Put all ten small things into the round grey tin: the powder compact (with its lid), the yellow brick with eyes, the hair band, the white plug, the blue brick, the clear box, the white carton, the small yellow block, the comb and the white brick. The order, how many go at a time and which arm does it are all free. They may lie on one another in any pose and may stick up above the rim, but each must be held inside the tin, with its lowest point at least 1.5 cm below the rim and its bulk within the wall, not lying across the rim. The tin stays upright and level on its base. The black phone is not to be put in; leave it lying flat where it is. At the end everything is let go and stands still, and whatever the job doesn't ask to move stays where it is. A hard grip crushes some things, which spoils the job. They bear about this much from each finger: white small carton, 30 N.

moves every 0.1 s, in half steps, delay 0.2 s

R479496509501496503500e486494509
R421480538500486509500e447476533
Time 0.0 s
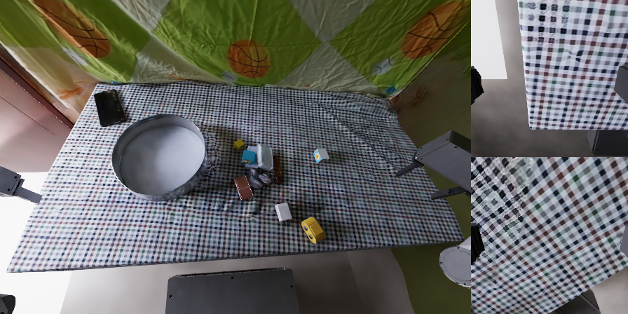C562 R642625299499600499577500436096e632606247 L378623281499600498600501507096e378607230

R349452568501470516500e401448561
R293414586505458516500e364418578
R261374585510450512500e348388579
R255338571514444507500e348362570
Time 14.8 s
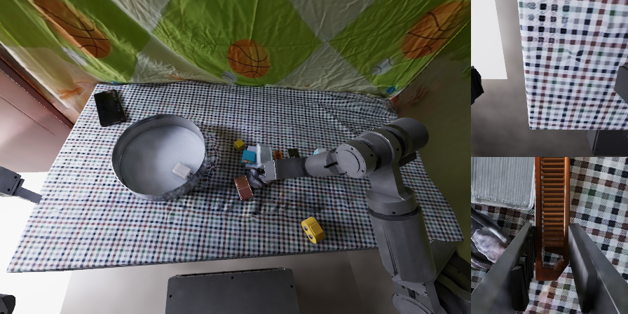C562 R548634311495594534599500513021e596603233 L378623281499600498600501507096e378607230

R499472502
R497484501
R500494500
R500500500
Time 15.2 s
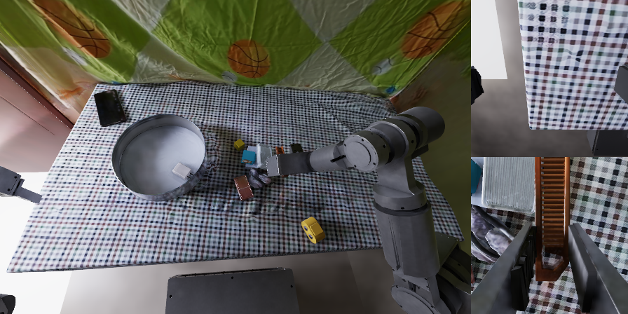C562 R547629311495594534599500513021e595602236 L378623281499600498600501507096e378607230

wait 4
R492498503500498500500e496498503
R469498511502490501500e488490510
R438496524504480500500e477480517
R412494531504472500500e468468526
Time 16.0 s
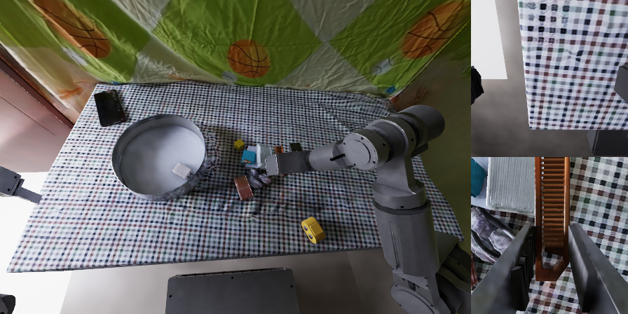C562 R546629312495594534599500515021e594601237 L378623281499600498600501507096e378607230

R389490535506466501500e461460532
R376486534509462500500e456452533
R366484532512458499500e453444534
R364484526512458499500e451440533
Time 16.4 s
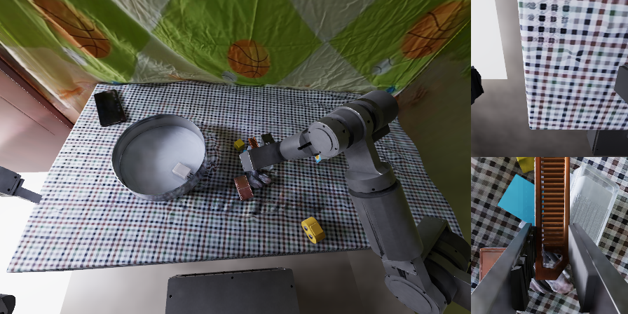C562 R522627320485592537592499540021e586592243 L378623281499600498600501507096e378607230

R367484521513458498500e452434531
R377484515513460498500e454434528
R391484511513464498500e458436523
R408486508513468498500e463438519
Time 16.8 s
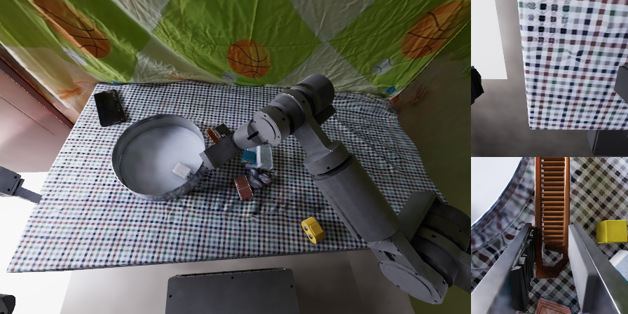C562 R494624325474588539575492566021e577580249 L378623281499600498600501507096e378607230

R425490506511474497500e468446515
R444492504509480496500e474452511
R461492502508484497500e481466506
R478496502505492498500e489482503
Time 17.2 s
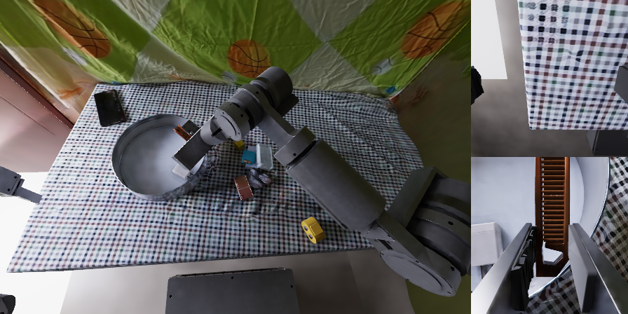C562 R478623326469586540561486578021e570569253 L378623281499600498600501507096e378607230

R493498501e496490503
hold
hold
hold
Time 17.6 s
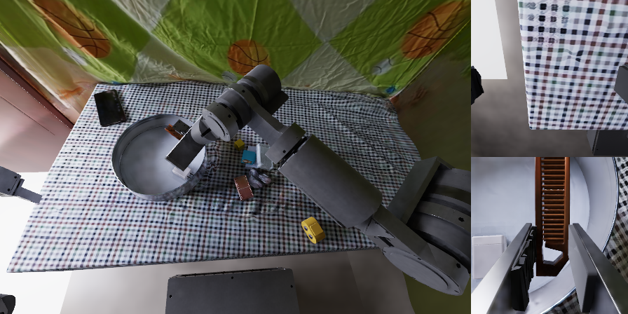C562 R474622327468585541556482581021e568565254 L378623281499600498600501507096e378607230

hold
R498512499
R498524499
R499528497
R499528497
R499528497
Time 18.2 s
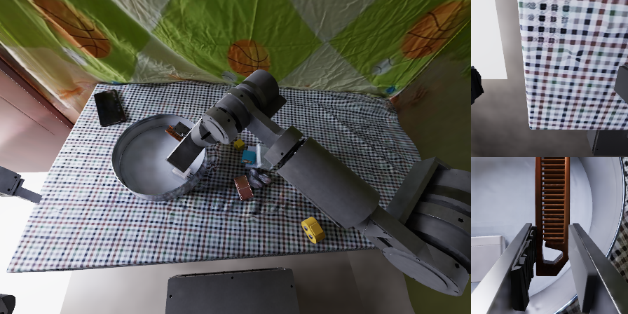C562 R474625327468585541557482581021e568566253 L378623281499600498600501507096e378607230

R499528497
R499528497
R500528500
R500528500
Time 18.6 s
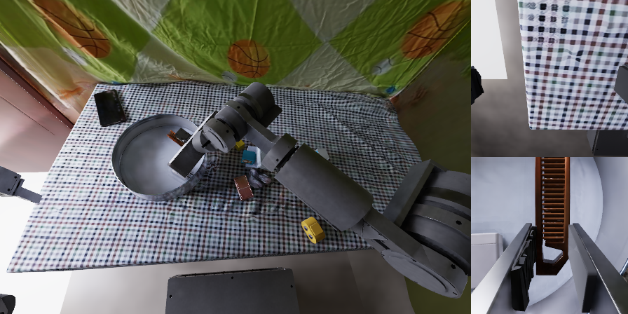C562 R474631326468585541557482581021e568566253 L378623281499600498600501507096e378607230

R499528497
R499528497
R499526497
R498520499
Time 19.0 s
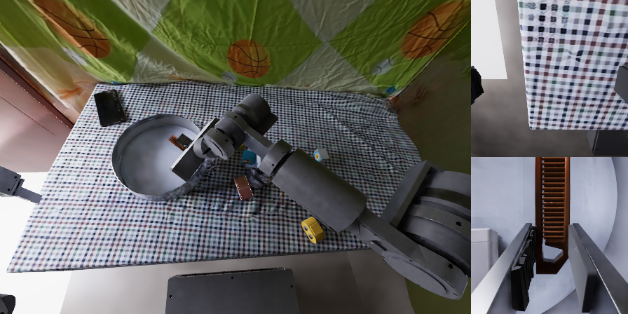C562 R474637326468585541556482581021e568566253 L378623281499600498600501507096e378607230

R500516500
R500508500500500500514
R500502500500500500513
hold
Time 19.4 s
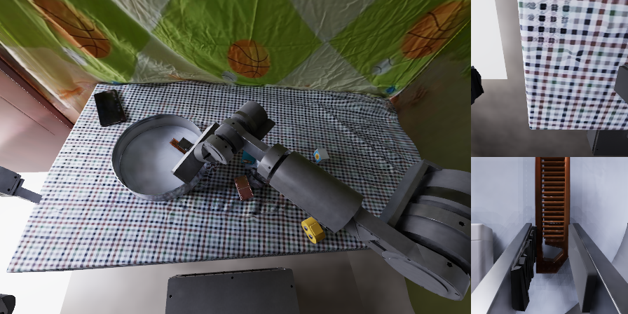C562 R474641326468585541556482581025e567565253 L378623281499600498600501507096e378607230

hold
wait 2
R501488498
R500476500
R500474500
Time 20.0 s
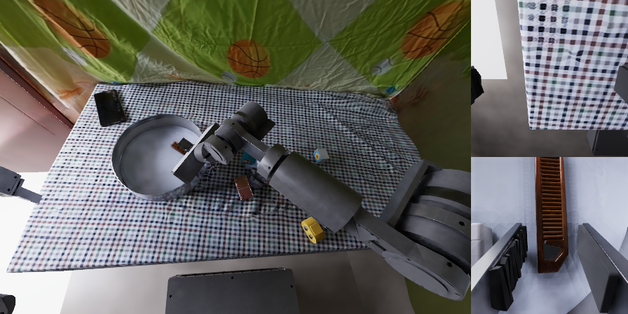C562 R474640326468585541556483581034e567565252 L378623281499600498600501507096e378607230

R500472500
R502472501
R501472503
R501474503
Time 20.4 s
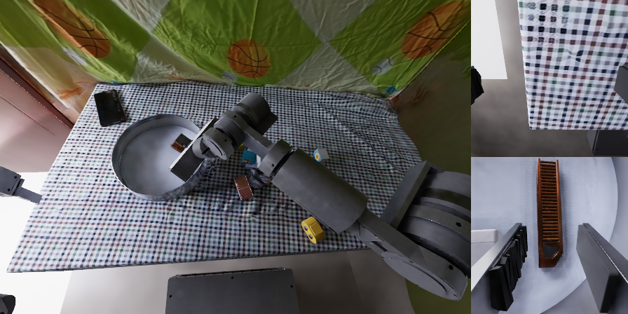C562 R473635326468585541557483581034e568566252 L378623281499600498600501507096e378607230

R499474502
R500474500
R502472501
R501472503
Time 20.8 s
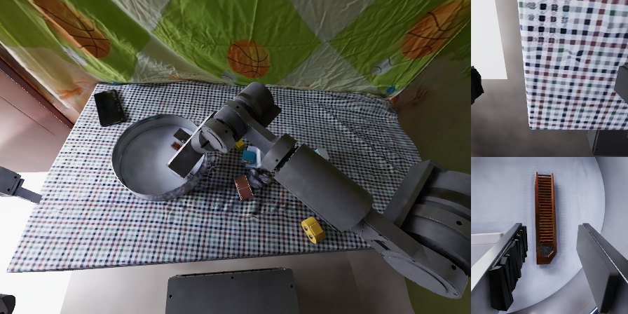C562 R473628326468585541557483581034e568566253 L378623281499600498600501507096e378607230

R501472503
R499472502
R499472502
R500478500500498500520
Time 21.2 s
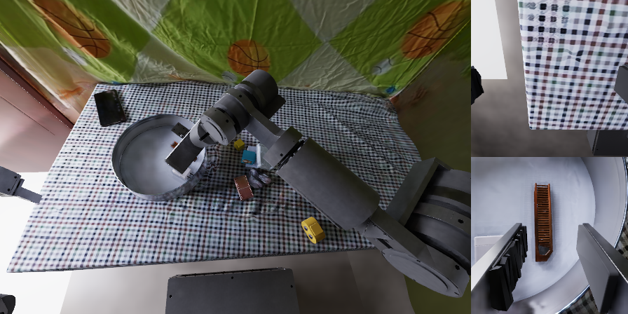C562 R474622326468585541557483581034e568565253 L378623281499600498600501507096e378607230

R500484500500500500520
R502492501500500500505
hold
hold
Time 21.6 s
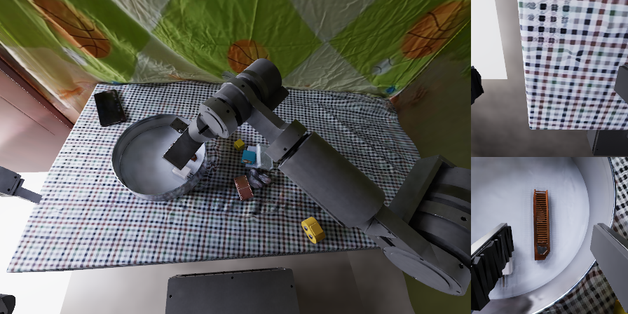C562 R474619326467585541556483581054e568564254 L378623281499600498600501507096e378607230

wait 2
R512504502497498496500e504502505
R548516507492492489500e521510520
R590526513484486483500e542522536
R625532511480478478500e558530544
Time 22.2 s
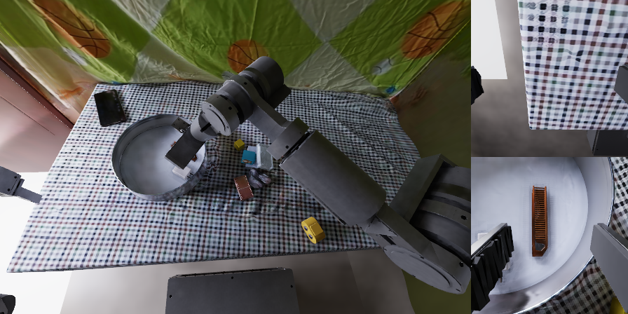C562 R477620326469587539554483582054e569565255 L378623281499600498600501507096e378607230

R640528503475472478500e570534548
R641524493474468480500e574530548
R629514486476468485500e572528540
R605506485481474490500e559522529
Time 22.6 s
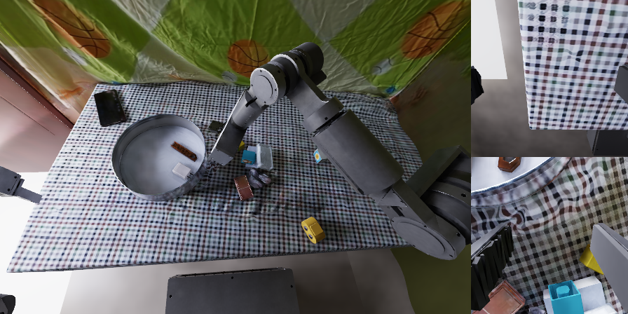C562 R503625326478596518535490593054e581571264 L378623281499600498600501507096e378607230

R564502490489484494500e536512517
R525502500496494498500e515506506
R506500501
hold
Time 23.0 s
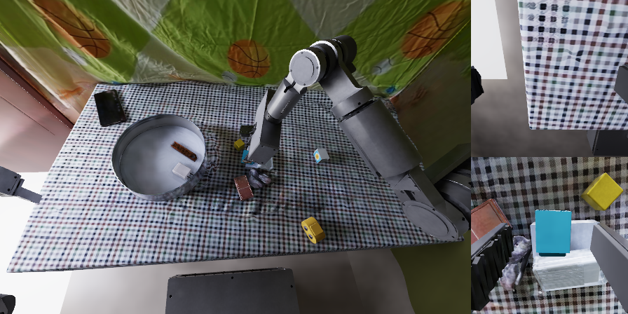C562 R521627323483598503519500598054e591575269 L378623281499600498600501507096e378607230

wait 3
R500512500
R500524500
R500528500
R502526501
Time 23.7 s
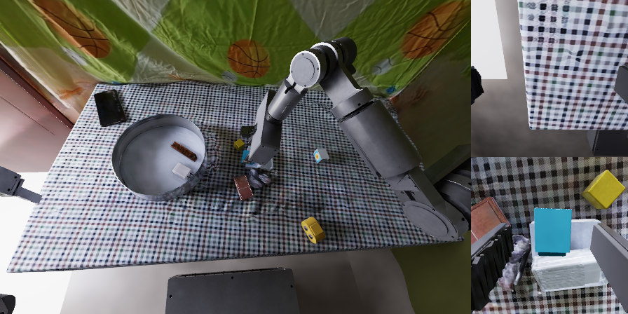C562 R521628323483598503518500598054e592575269 L378623281499600498600501507096e378607230

R502522501500502500500
R501520498
R501518498
R502516501e491506486
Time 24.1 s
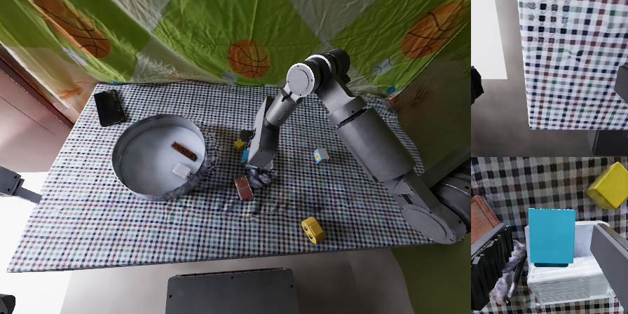C562 R521633323482598503519500598054e592577268 L378623281499600498600501507096e378607230

R502514501e489506487
R497514496
R498508499
R500506500
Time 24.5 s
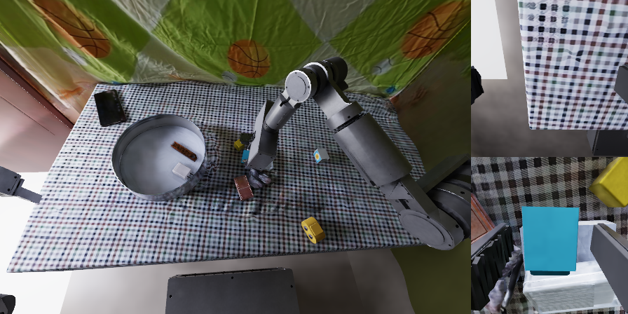C562 R522637324483598503519500598054e591578266 L378623281499600498600501507096e378607230

R500508500
R500506500
R500502500500502500474
R500502500500502500474
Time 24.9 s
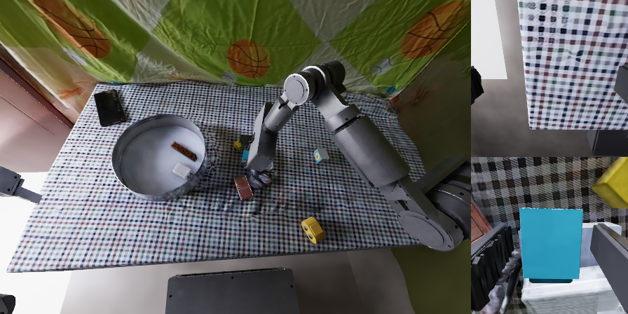C562 R521638323483598503519500598054e591578266 L378623281499600498600501507096e378607230

R500502500500500500491
R501500498
hold
hold
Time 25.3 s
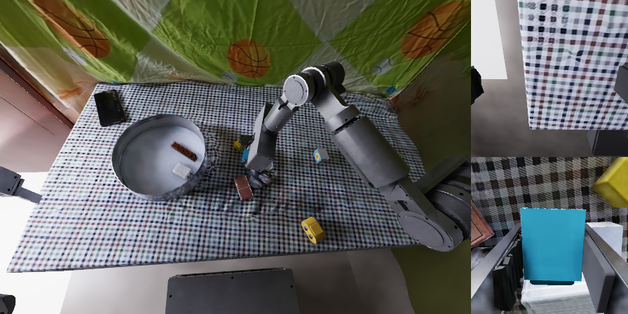C562 R521639323483598503520500598032e591578266 L378623281499600498600501507096e378607230

R500488500500500500506
R500476500
R499472502
R499484502
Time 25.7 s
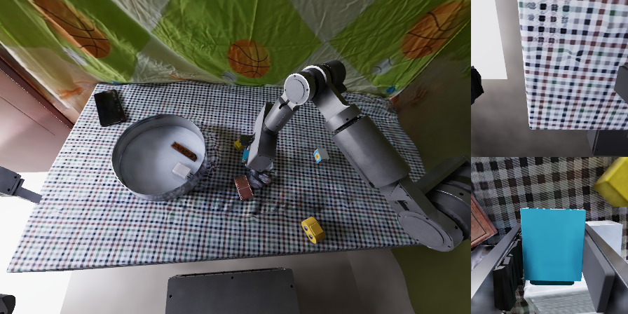C562 R522637323483598503520500598032e591578266 L378623281499600498600501507096e378607230

R498494499e492500494
Re492500494
hold
hold
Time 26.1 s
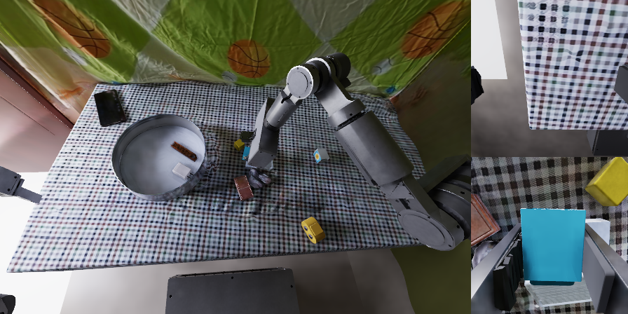C562 R521634323483598503520500598032e590577266 L378623281499600498600501507096e378607230

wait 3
R477492506503506504500e485488499
R416466519508518511500e451460495
R352438520512530520500e419426487
R320422503512532524500e407412476
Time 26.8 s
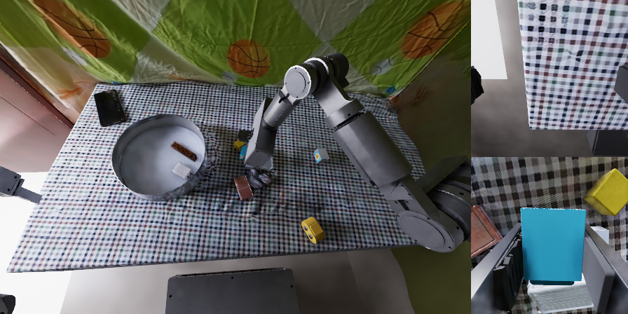C562 R517633325480598506524499597032e587575265 L378623281499600498600501507096e378607230

R335426484510524523500e417416473
R389448478506514514500e448444479
R456478488502504505500e478474491
R492494498
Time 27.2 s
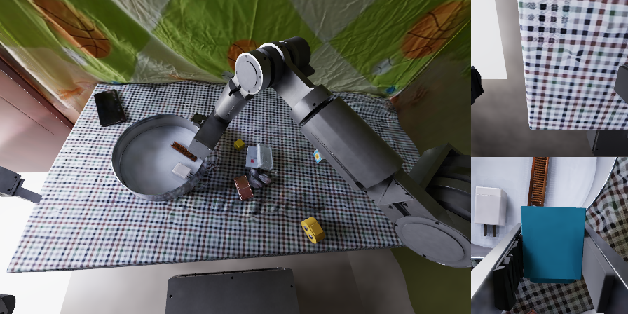C562 R482618325467592520545497589032e571560261 L378623281499600498600501507096e378607230

hold
hold
hold
R490506502503506504500
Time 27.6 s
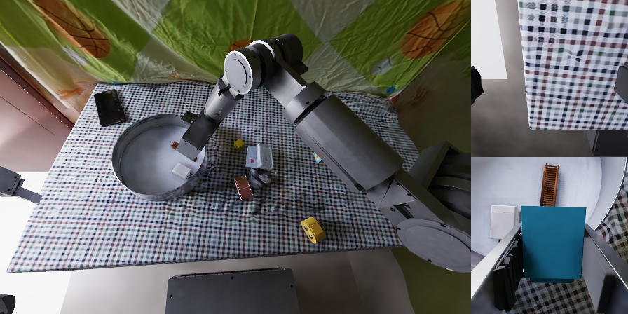C562 R481617324467592520545497589032e569558260 L378623281499600498600501507096e378607230

R480514503503510508500
R479518501502510510500
R484514501501506507500
R484514501502506505500
R480514503503510508500
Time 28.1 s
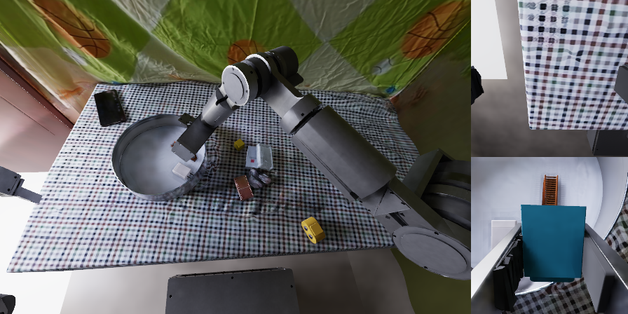C562 R477620325463590524551498586032e569560258 L378623281499600498600501507096e378607230

R479518501503510511500
R484514501503508508500
R494520499
R498526499
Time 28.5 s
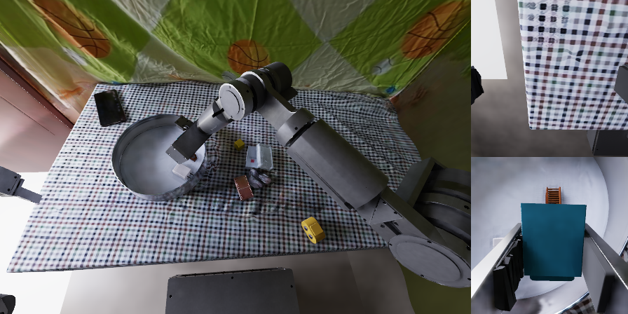C562 R472623326458586528557500582032e569563256 L378623281499600498600501507096e378607230

R501528498
R503526499
R502526501
R500528500
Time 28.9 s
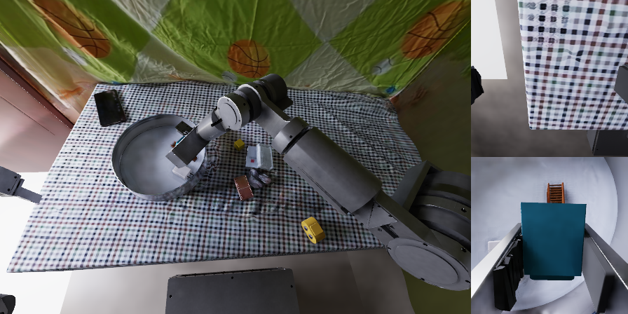C562 R472628326458586529557500582032e569564255 L378623281499600498600501507096e378607230

R500528500
R500528500
R500524500
R500518500
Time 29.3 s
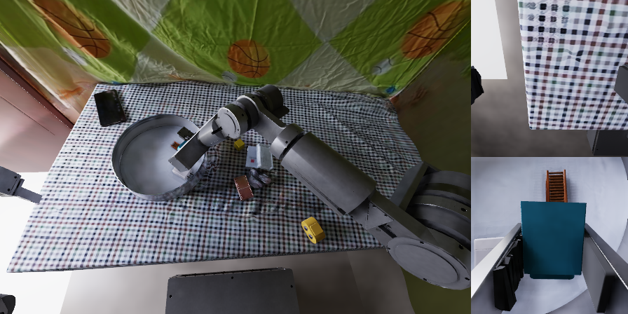C562 R472634326459586529557500582032e569564255 L378623281499600498600501507096e378607230

R502514501
R502506501500500500514
R500502500500500500512
hold
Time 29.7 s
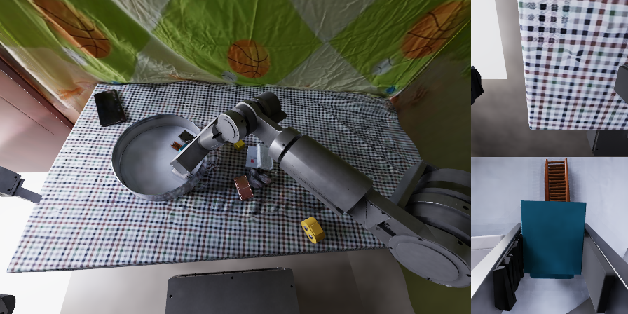C562 R472637326459586529557500582036e569563256 L378623281499600498600501507096e378607230

hold
hold
hold
R500488500
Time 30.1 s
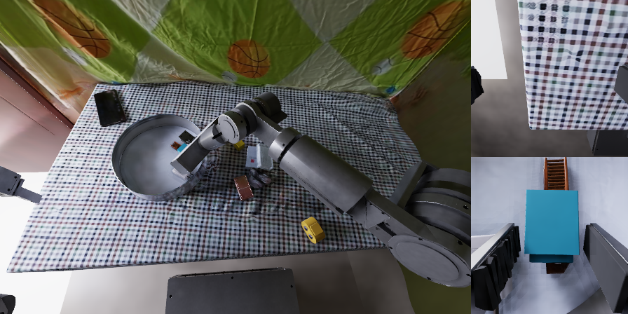C562 R472637326459586529557500582044e569563256 L378623281499600498600501507096e378607230

R500476500
R500472500
R500472500
R500472500
R500474500
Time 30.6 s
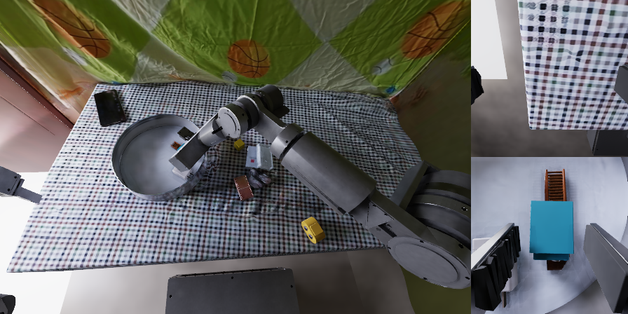C562 R472632326459586529557500582044e569564255 L378623281499600498600501507096e378607230

R500474500
R500472500
R500478500500500500524
R499484502500500500524
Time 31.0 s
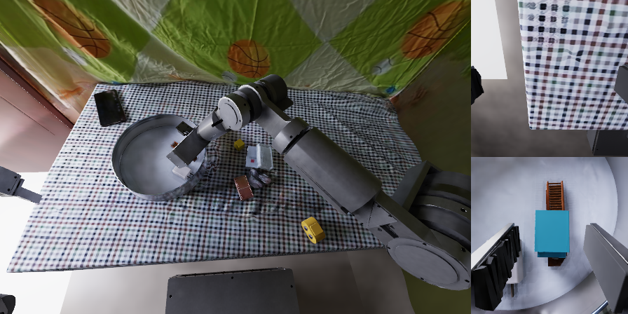C562 R472626325459586529557500582044e569564255 L378623281499600498600501507096e378607230

R499492502500500500506
hold
hold
hold
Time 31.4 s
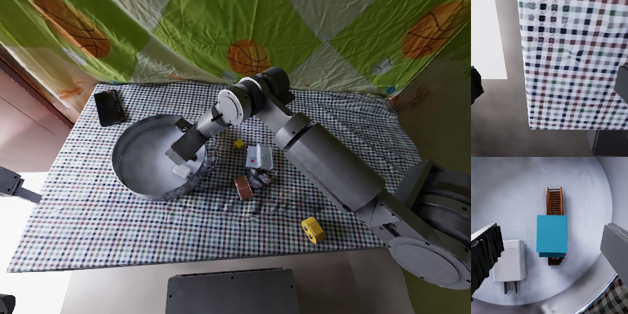C562 R472624326458586529557500582068e569563255 L378623281499600498600501507096e378607230

R503500499500502500500e501502498
R511500501496508503500e505514496
R523500503492516507500e510528489
R540500505488526510500e517542484
R555504506485532510500e523552478
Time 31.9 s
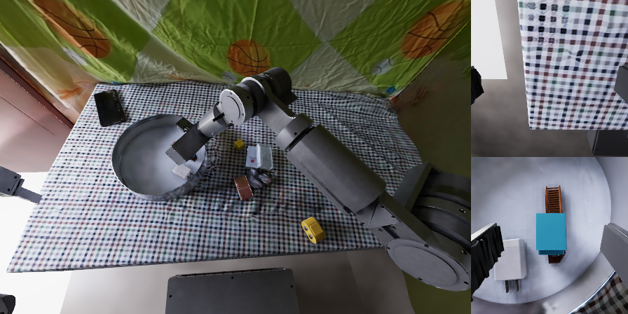C562 R474623326458586529561503579068e569566254 L378623281499600498600501507096e378607230

R574508509483538511500e526558473
R594512511483544511500e531564467
R612516511483548511500e534566461
R625522507482552509500e536564458
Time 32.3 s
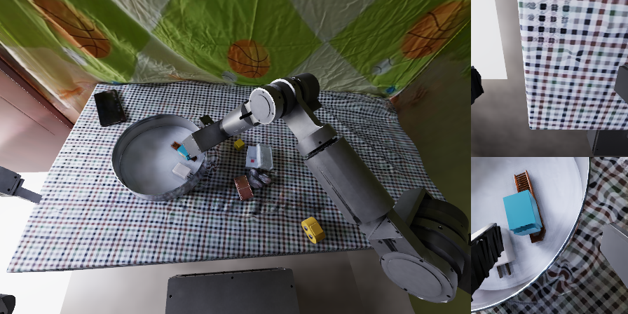C562 R487624328459586530578517560068e574577249 L378623281499600498600501507096e378607230

R632524501483552507500e537560459
R632522497486548506500e537556456
R626522492488544505500e533548459
R609518489489538503500e530538464
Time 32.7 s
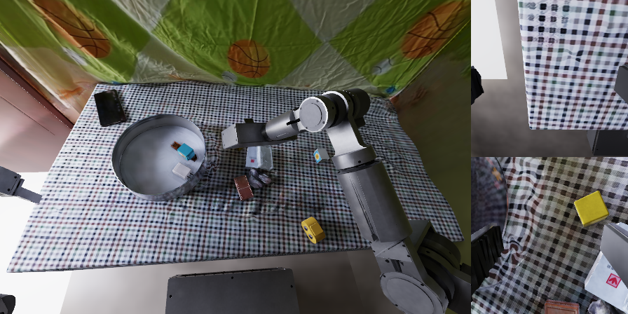C562 R514627329465588533593528524068e582589241 L378623281499600498600501507096e378607230

R584514490492530503500e523528474
R549508492496518503500e514516482
R519504494e506508492
R505502498
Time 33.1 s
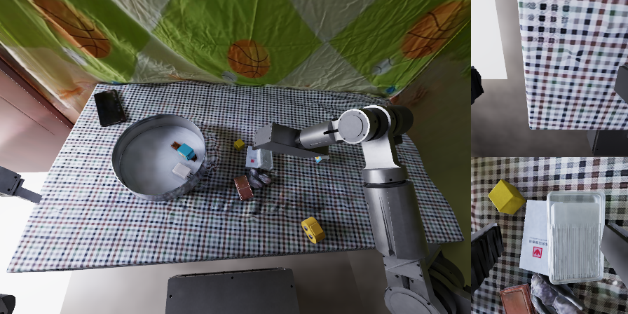C562 R535631327471589535595532497068e587597234 L378623281499600498600501507096e378607230

hold
hold
hold
R498512499500496504500
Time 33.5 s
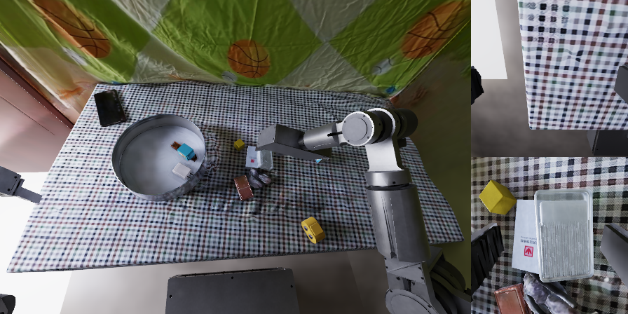C562 R536631327472589535595532497068e588598234 L378623281499600498600501507096e378607230

R496522500500492509500
R498524499500492509500
R498518499499494506500
R500518500e524512506
R500518500e524512506
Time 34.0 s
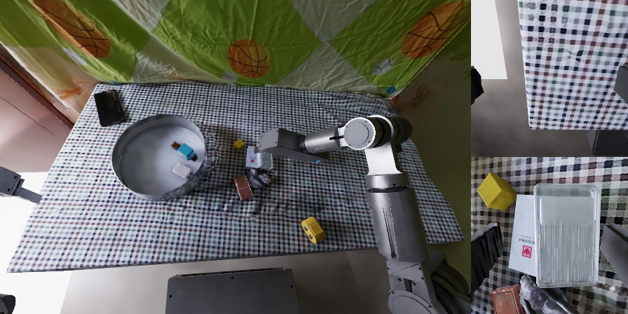C562 R535635327464587534593537502068e591600233 L378623281499600498600501507096e378607230

R504518502
R500514500
R501512498
R501508498
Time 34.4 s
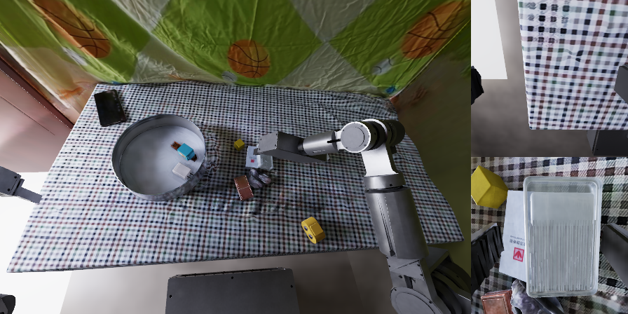C562 R535638327464587533593537502068e594601233 L378623281499600498600501507096e378607230

R500508500
R500510500
R500508500
R500502500500500500495e512506504
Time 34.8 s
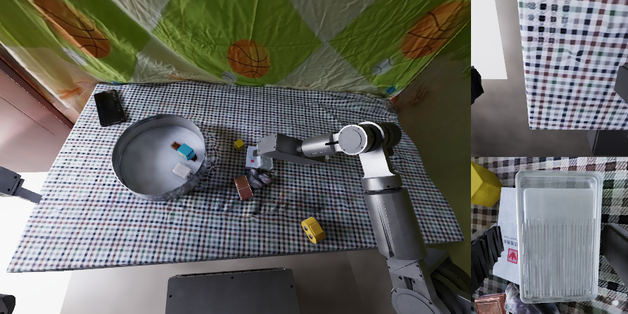C562 R535640327464587533593537502068e594602233 L378623281499600498600501507096e378607230

R500500500500500500495e512506504
R502500501500500500491
R500500500500500500491
R500500500502500501491
